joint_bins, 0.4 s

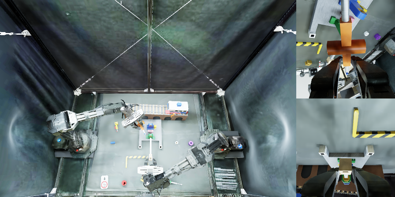R joints 29 41 -24 -37 97 -55, -105 -11 96, 69 -2 -72, 3 100 -1, 20. L joints 23 -1 15 -30 56 -81, 74 49 190, -25 -47 -85, 48 -82 32, 13. Camera -228 7 1228, 44 0 -90, 0 -100 0

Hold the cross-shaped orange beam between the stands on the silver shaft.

128 128 128 128 128 128 25 118 143 106 150 136 54 0
